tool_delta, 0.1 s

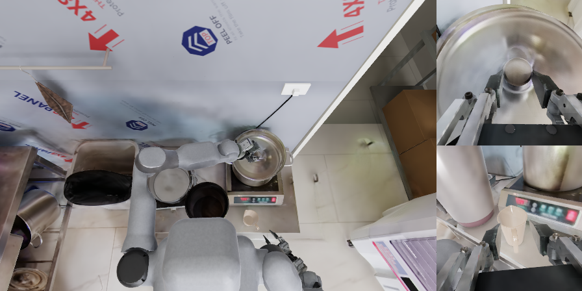R 293 1372 103, -51 44 74, 82 0 57, 44. L 232 1198 500, 58 77 27, 42 0 -91, 39. Camera 1594, 2 91 42, 100 -2 0

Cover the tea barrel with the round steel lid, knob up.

R500500500500500500501 L491507485500500500461
